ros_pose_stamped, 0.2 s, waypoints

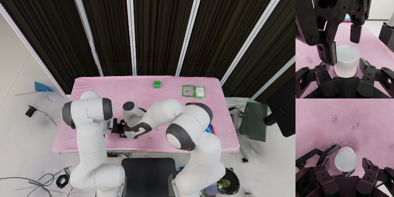R 360 116 64, -1 -1 -100, -56 -83 1, 71. L 359 125 24, 2 -94 -34, -100 -2 0, 62. Camera -104 24 1199, 54 -2 -84, -1 -100 2
right_pose: {position: {x: 0.3597, y: 0.1165, z: 0.0636}, orientation: {x: 0.956, y: -0.292, z: -0.002, w: 0.003}}
right_gripper: {position: 0.0708}
left_pose: {position: {x: 0.3592, y: 0.1255, z: 0.0241}, orientation: {x: 0.584, y: -0.575, z: 0.410, w: 0.401}}
left_gripper: {position: 0.0622}

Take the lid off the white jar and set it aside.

right_pose: {position: {x: 0.3602, y: 0.1164, z: 0.0579}, orientation: {x: 0.956, y: -0.292, z: 0.000, w: 0.003}}
right_gripper: {position: 0.0710}
left_pose: {position: {x: 0.3600, y: 0.1219, z: 0.0188}, orientation: {x: 0.583, y: -0.576, z: 0.410, w: 0.400}}
left_gripper: {position: 0.0621}
